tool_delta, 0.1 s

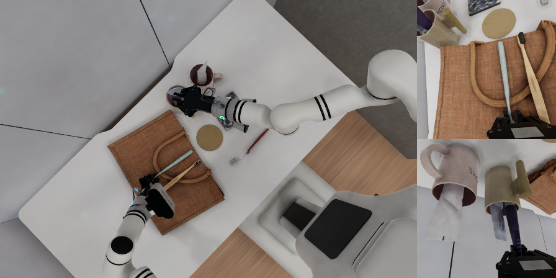R -94 729 170, -84 46 28, -30 4 -95, 10. L -187 870 -80, 4 90 44, 51 36 -78, 17. Camera 916, 0 100 7, 100 0 0

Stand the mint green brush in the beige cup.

R519501509500501500490 L504498506500501499497
